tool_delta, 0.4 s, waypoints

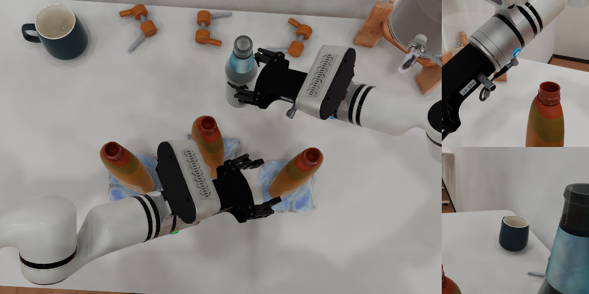R 59 668 320, -75 48 45, 45 -13 88, 39. L 83 664 135, 78 54 32, 38 0 -92, 58. Camera 853, 3 96 28, 100 -3 0

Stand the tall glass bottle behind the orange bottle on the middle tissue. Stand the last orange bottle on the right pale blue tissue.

R509487558503498515461 L503497471500501500501
